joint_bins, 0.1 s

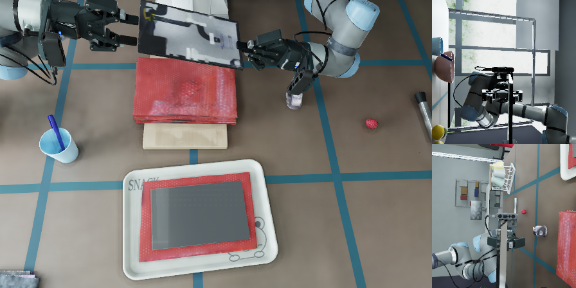R joints 34 -78 98 14 118 106, 334 -127 279, 0 97 -24, 0 -24 -97, 60. L joints -25 -99 -103 -39 -258 68, 333 119 226, 0 -97 24, 0 24 97, 5. Camera 850 2 799, -41 7 -91, 6 100 5

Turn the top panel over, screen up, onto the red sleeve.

128 129 128 128 128 128 175 128 128 128 128 128 128 1
